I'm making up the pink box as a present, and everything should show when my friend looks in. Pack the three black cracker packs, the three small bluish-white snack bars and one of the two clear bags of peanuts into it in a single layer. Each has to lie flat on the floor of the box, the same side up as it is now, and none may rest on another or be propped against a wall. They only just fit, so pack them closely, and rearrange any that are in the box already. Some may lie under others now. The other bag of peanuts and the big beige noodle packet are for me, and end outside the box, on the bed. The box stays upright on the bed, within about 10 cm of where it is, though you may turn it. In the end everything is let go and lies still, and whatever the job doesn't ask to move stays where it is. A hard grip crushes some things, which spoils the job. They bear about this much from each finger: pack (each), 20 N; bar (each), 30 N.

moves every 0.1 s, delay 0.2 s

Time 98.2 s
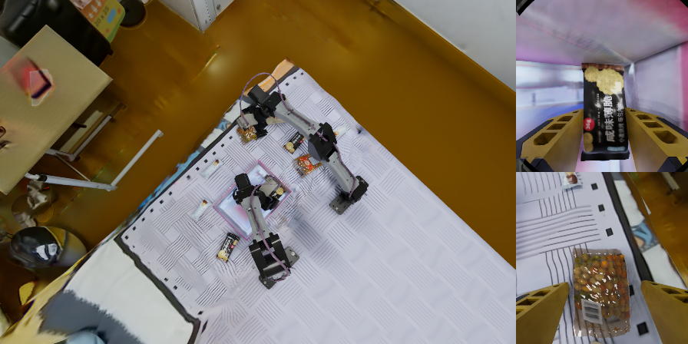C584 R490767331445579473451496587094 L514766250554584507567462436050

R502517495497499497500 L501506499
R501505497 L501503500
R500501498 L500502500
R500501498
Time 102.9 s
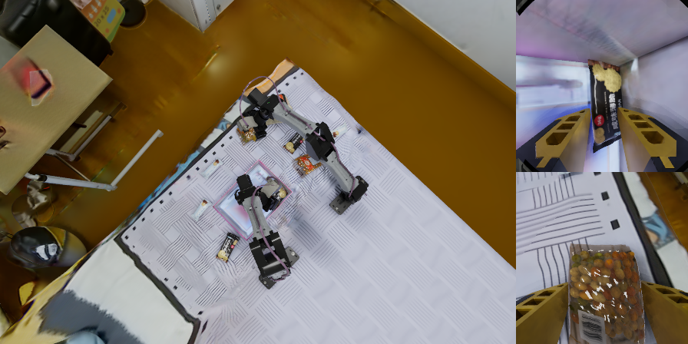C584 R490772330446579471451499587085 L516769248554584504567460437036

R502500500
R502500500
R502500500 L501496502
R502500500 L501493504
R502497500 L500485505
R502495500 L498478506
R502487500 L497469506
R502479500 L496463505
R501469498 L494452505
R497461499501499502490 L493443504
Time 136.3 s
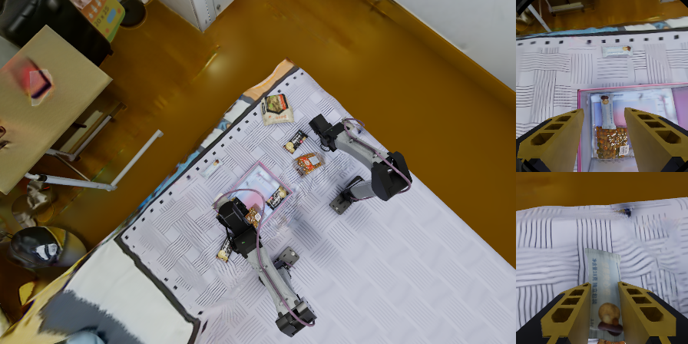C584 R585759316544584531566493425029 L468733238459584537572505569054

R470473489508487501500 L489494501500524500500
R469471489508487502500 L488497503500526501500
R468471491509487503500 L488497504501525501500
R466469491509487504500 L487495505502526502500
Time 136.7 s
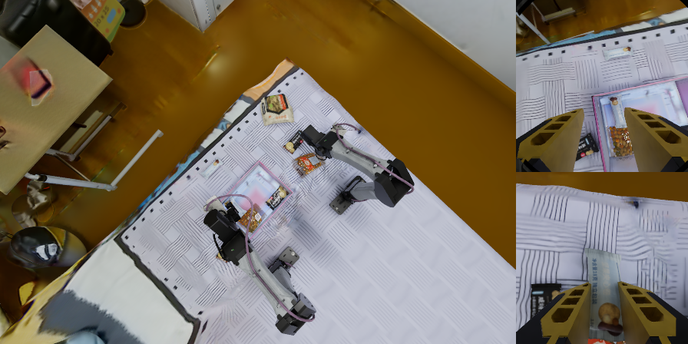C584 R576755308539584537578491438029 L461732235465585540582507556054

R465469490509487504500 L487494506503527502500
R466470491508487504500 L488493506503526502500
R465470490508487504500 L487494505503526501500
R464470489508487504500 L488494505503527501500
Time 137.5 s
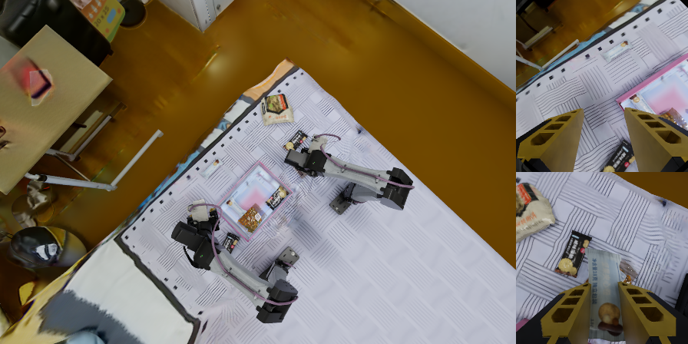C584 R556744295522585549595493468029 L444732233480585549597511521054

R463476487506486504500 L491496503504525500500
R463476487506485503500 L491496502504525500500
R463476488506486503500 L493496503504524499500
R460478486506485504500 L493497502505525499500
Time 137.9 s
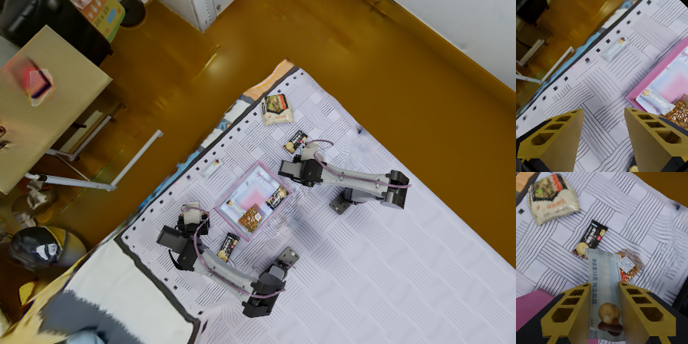C584 R546739288513585552598495483029 L436732232488584552599513501054

R460480485505484504500 L493497501505525498500
R461481486505484504500 L495497501505524497500
R459482485505484504500 L496498500505524497500
R457484483505483505500 L498498500504524496500
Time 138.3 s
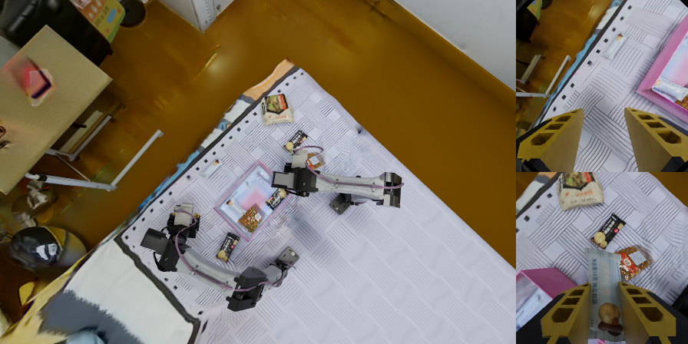C584 R536735280504585553600495500029 L426732231496584554597517482054

R458486483505484505500 L500497501504522495500
R456488482505484505500 L504498501505519495500
R452488482505483507500 L510498501505516495500
R452489483504484507500 L513497501505513494500
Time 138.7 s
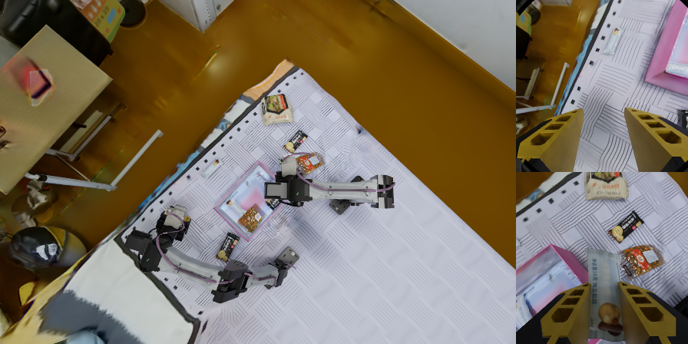C584 R526734273497585553598493517029 L419733231503584554591520464054

R451490481504483508500 L513496503505509494500
R449489480504483508500 L513497504505506494500
R451489481504484509500 L515498504505503493500
R449489479503483509500 L513498505505502493500
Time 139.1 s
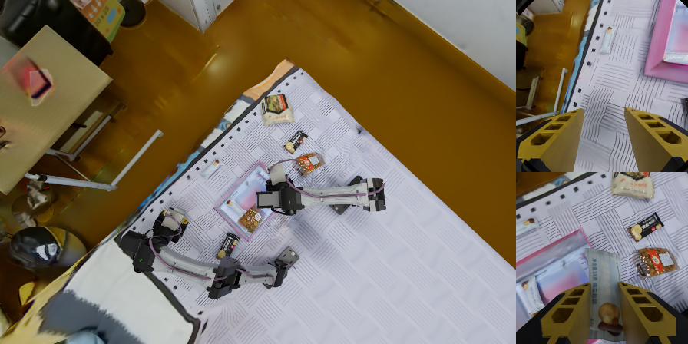C584 R516735266488585551594493534029 L418732230507584554587521455054

R448489479503483509500 L512498505505502493500
R449488479503484509500 L512497505505501493500
R449488478503483509500 L510498504504501494500
R451488479503484509500 L507499504503501496500
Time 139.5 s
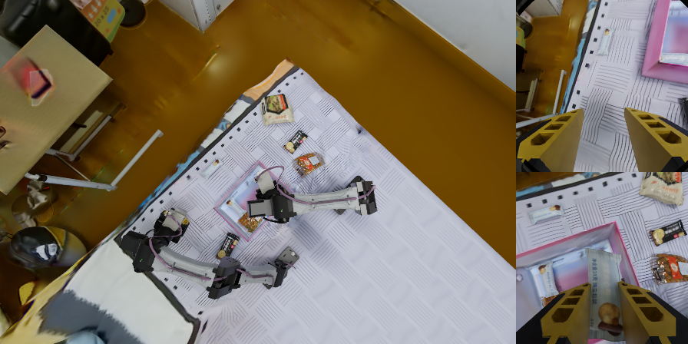C584 R505735259479586547586493550029 L420732231510583555587520454054

R454488481503485509500 L504500502502500497500
R461487486503489509500 L502502501
R466487489502491509500 L501502500
R468487490502492509500 L500502499
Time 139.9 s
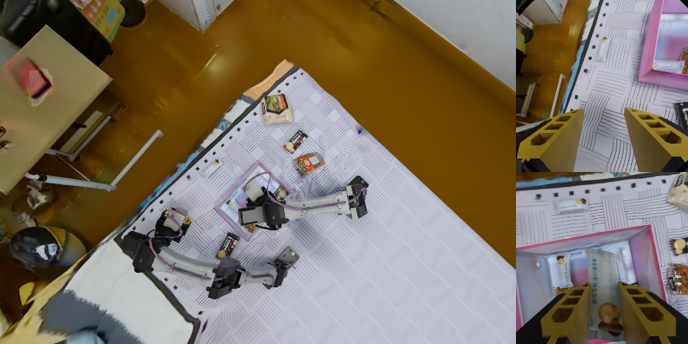C584 R496736252473586543578493562029 L422731232513581558587518455054

R469486491502493510500
R470487491503494510500
R472487492503495510500
R473487494502496510500
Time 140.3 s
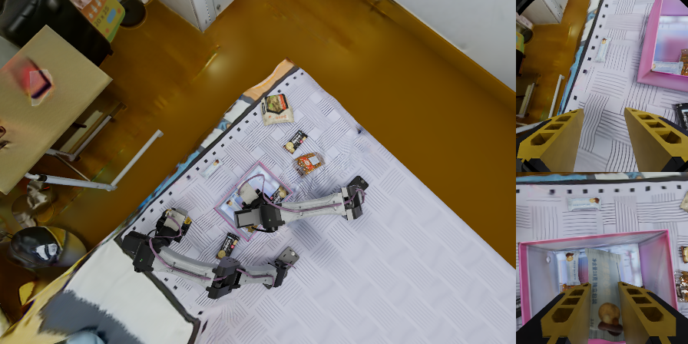C584 R492736250470586541573494568029 L422732232514581558587518455054

R474486494502497510500
R474486494502497510500
R474486494502497510500
R477487496502498509500
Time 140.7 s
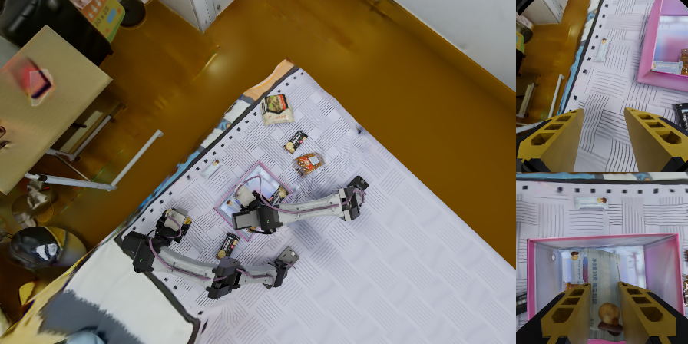C584 R490736248468586539570494571029 L422732232514581558587518455054

R480487497502499509500
R481487499503499509500
R483487499503500509500
R483487499503500509500
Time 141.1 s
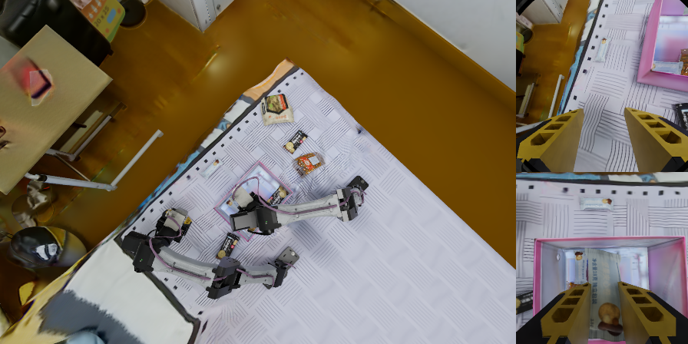C584 R488736247467586538569494572029 L422732232514581558587518455054

R483487499502500509500
R484488501503501509500
R488490503503501507500
R493494503503501504500
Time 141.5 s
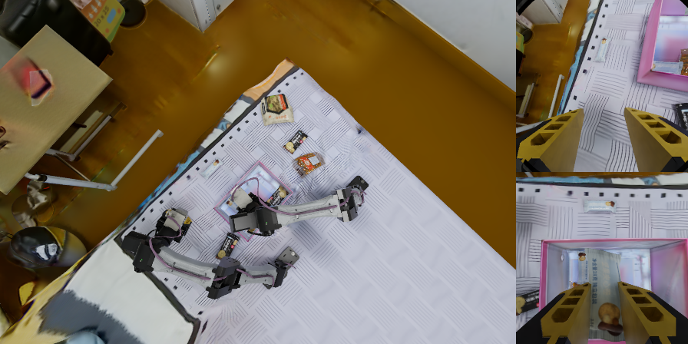C584 R486735246463585538568498573029 L422732232514581558587518455054

R497497503
R499499502
hold
hold
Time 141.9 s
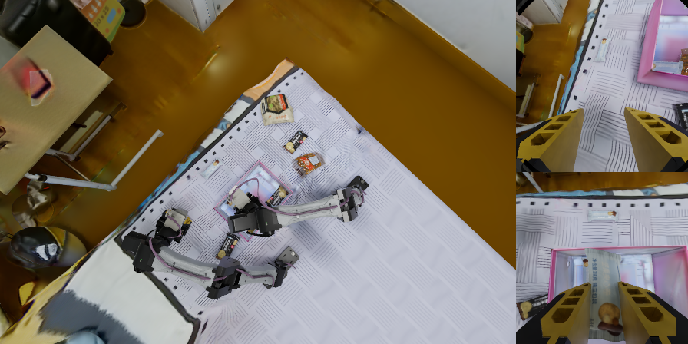C584 R484733247460582540569499572029 L422732232514581558587518455054

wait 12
R501505500
R501509500
R500521501
R497530501
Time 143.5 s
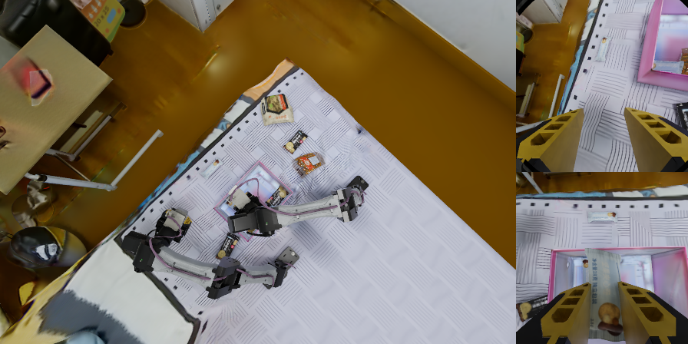C584 R484734247460582541569498572029 L422732232513581557587518455054

R494538501
R491540501499500503500
R489533501498500504500
R488534501498500504500
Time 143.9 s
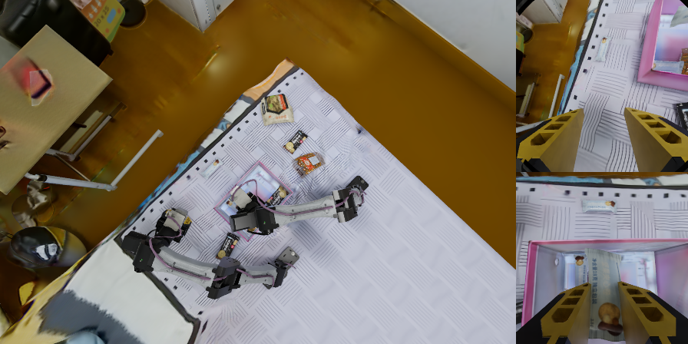C584 R486746247463583541568494573029 L422732232513581557587518455054

R487534500498501505500
R489527501498501505500
R491526502498501504500
R491523502498501504500
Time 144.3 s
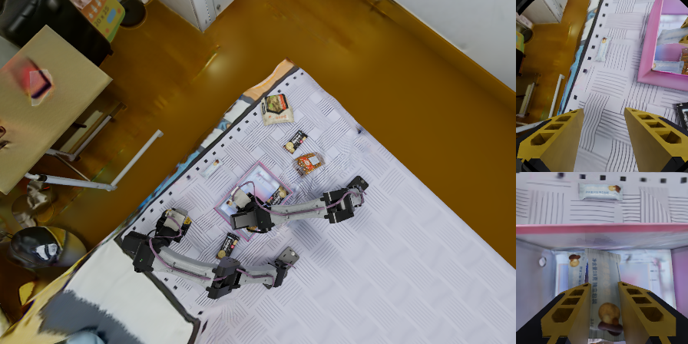C584 R484757247463583541568494573029 L422732232513581557587518455054

R490522502498501504500
R492524501498501503500
R493524501499501503500
R493522501499501503500
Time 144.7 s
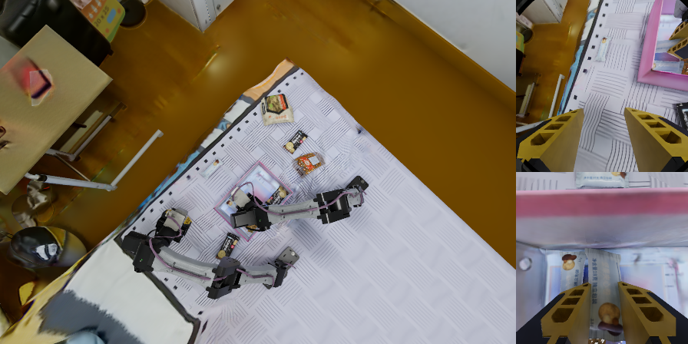C584 R483765247462583541569496573029 L422732232513581557587518455054

R490515497499501503500
R490510494
R489507491
R487501491
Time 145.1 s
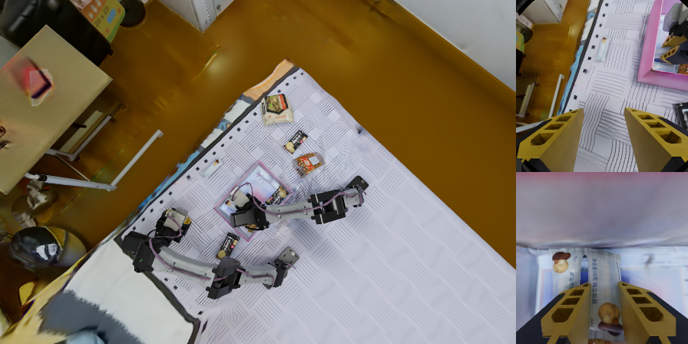C584 R482770247461583541569496573029 L422732232513581557587518455054

R490503491
R492503490
R493503490
R492503489
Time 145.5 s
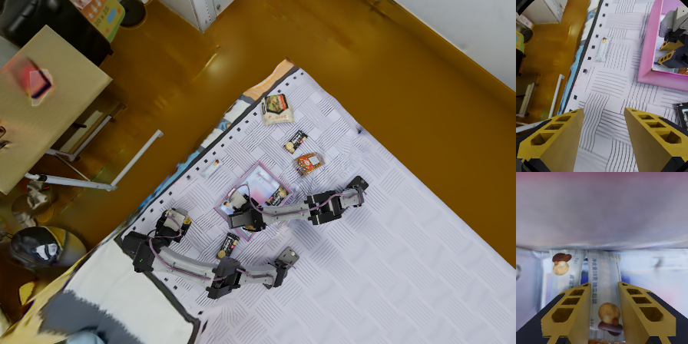C584 R479770246461582542569496572029 L422732232513581557587518455054

R493503490
R493503490
R492503489
R493503489
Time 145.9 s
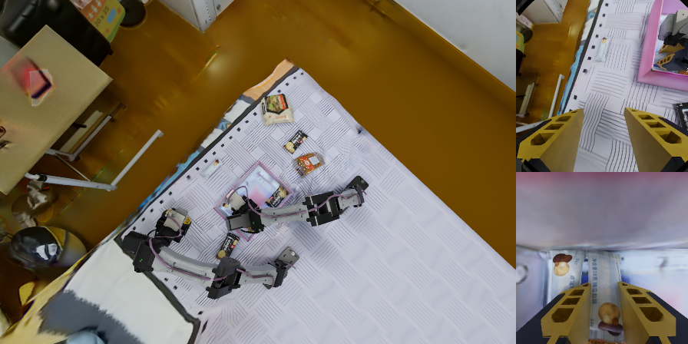C584 R477770245461582542569496572029 L422732232513581557587518455054

R494503491
R496503493
R497503494
R497503494
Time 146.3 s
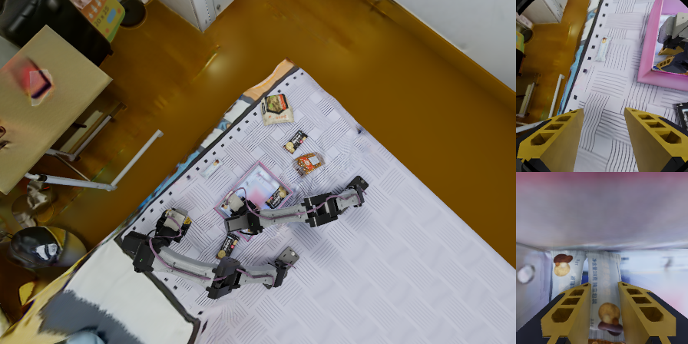C584 R476770244461582542569496572029 L422732232513581557587518455054

R497503494
R498503495
R499503496
R499503497
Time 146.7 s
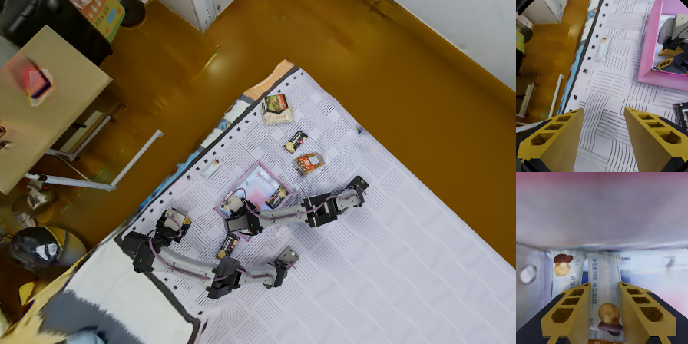C584 R476770243461582542570497572029 L422732232513581557587518455054

R499503497
R500502497
R500502497
R500502498
R500502498
R501502499
R501502499
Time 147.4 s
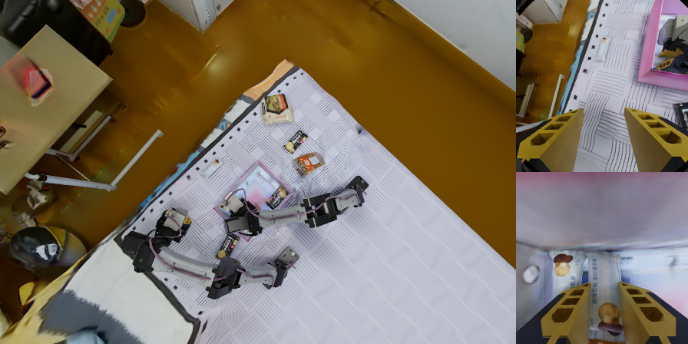C584 R475770242460582542570498571029 L422732232513581557587518455054

R501502499
R501502499
R501502499
R501502499
R501502500
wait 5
R502500501
R503499502
R503500502500500499514
R503500502500500499510
R502499501499499499505
R502500500
R502500501
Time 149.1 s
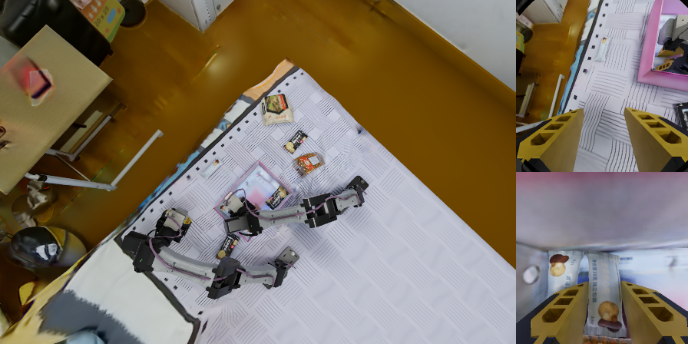C584 R475770243460582542570497571039 L422732232513581557587518455054

R503500501
R503500501
R503499501
R503499501
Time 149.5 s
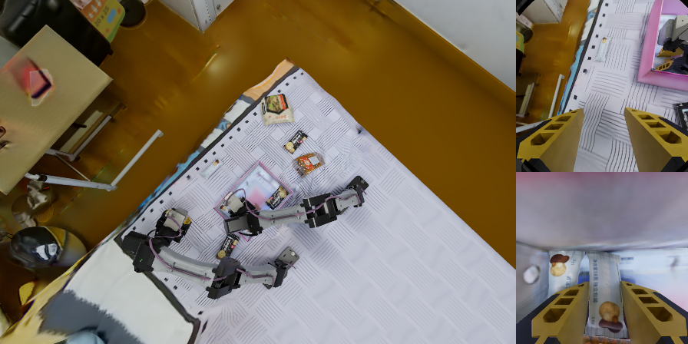C584 R475770242460582542570498571039 L422732232513581557587518455054

R501496501
R500492501
R500484501
R499475501
R499464502
R499453504
R498441506502501502500 L500502501
R498432508503501503500 L500503501
